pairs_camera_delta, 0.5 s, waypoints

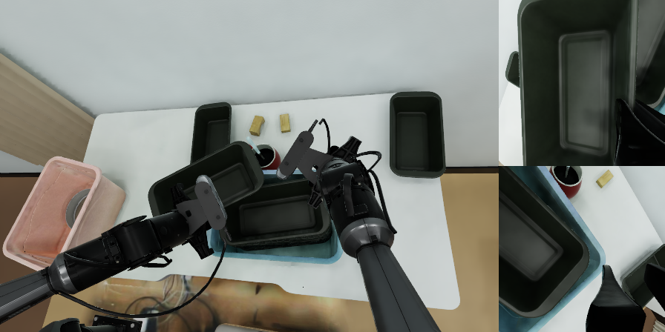R 161 5 630, 14 -9 99, 52 -84 -15, 38. L -78 96 641, 41 -6 91, 44 89 -14, 7. Camera 880, -26 -36 -90

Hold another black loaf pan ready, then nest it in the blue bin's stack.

R: position x=+96 y=-77 z=+58 rotation rx=+6.7 ry=+11.7 rz=+29.7 grip=+1 | L: position x=+85 y=+26 z=-20 rotation rx=+3.6 ry=+5.3 rz=+12.8 grip=-7
